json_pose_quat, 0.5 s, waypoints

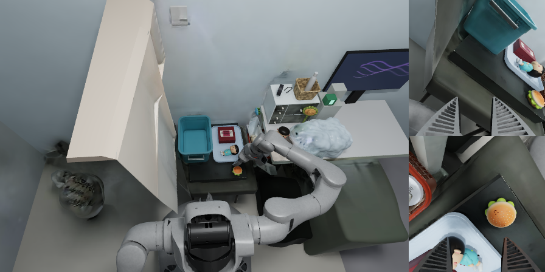R 475 -217 76, 24 21 -95, -79 61 -7, 82. L 263 -11 42, 81 -12 -58, 29 -78 56, 49. Camera -128 21 1352, 52 -3 -86, -5 -100 1
{"right": {"position": [0.475, -0.217, 0.076], "rotation": [0.156, -0.442, 0.882, 0.038], "gripper": 0.082}, "left": {"position": [0.263, -0.011, 0.042], "rotation": [0.198, 0.848, 0.268, 0.413], "gripper": 0.049}}

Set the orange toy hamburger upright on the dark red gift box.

{"right": {"position": [0.412, -0.224, 0.073], "rotation": [0.150, -0.396, 0.904, 0.066], "gripper": 0.084}, "left": {"position": [0.262, -0.011, 0.042], "gripper": 0.050}}
